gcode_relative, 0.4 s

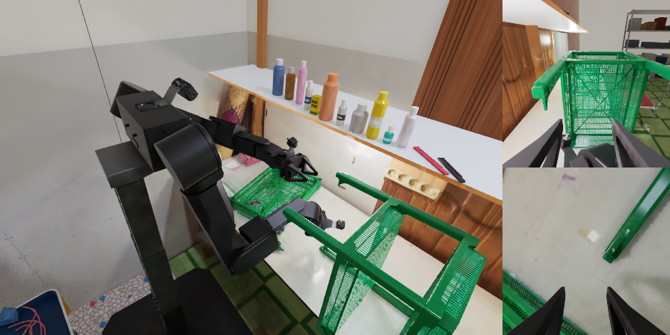R 461 -275 104, 47 2 -88, -72 -56 -40, 42. L 399 -236 381, 7 -100 1, -100 -7 0, 51. Camera -181 -690 900, 49 66 -56, 80 -59 0

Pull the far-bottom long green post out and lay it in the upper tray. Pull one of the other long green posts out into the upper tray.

T1 G91 G1 X2.4 Y-37.7 Z-13.5 A-5.9 B5.1 C-13.9 S43.5
T2 G91 G1 X41.5 Y2.8 Z-1.1 A0.1 B-0.1 C0.1 S51.8
